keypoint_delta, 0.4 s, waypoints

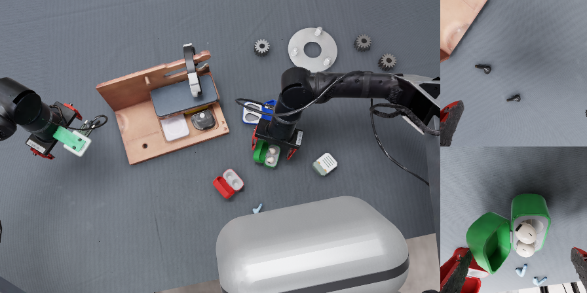R 127 974 231, -11 93 -36, 96 0 -29, 80. L -353 870 242, 0 100 0, -51 0 -86, 98. Camera 1024, 0 97 25, 100 0 0

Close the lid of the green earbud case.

R516484497494501502502501497 L500500500498500496502500504
